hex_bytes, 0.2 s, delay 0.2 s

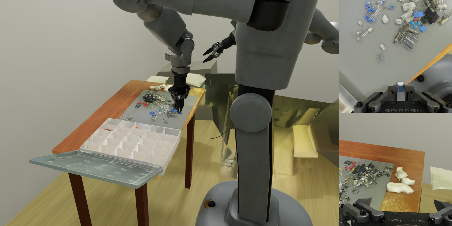R 176 458 1372, -80 59 10, 11 -1 99, 102. L 42 574 1020, 0 100 1, 87 0 49, 12. Camera 648, 0 50 87, 100 0 0

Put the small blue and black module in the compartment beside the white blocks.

8008008008008008000007397477F48007E1898F2A
